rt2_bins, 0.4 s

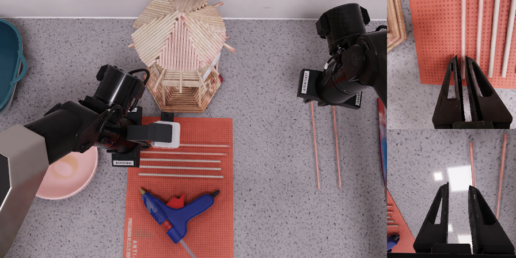R 448 -227 81, 11 9 -99, -17 -98 -11, 19. L 384 85 25, 14 -35 -93, -99 3 -16, 10. Camera 149 7 857, 30 -2 -95, 0 -100 2

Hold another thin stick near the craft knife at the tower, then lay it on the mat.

0 133 123 119 119 130 148 201 128 128 137 128 129 128 212
